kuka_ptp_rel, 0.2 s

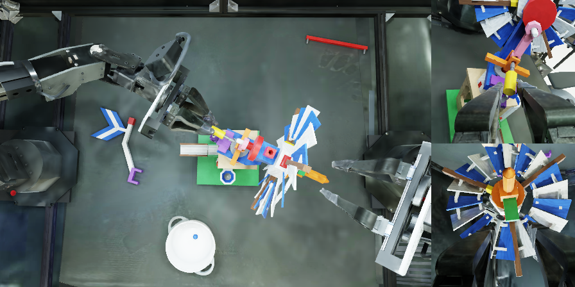R joints 26 -35 27 141 -69 57, -12 -160 325, 31 68 -67, -91 42 1, 32. L joints 34 3 31 -94 57 90, 78 16 212, -45 -86 -25, -82 29 49, 14. Camera 2 -4 694, 9 2 -100, 1 -100 -2

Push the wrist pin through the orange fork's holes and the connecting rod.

R: GRIP(32.5)
L: PTP_REL {A1 -1.34, A2 -2.16, A3 0.85, A4 0.60, A5 -4.53, A6 -2.73}
L: GRIP(0.0)
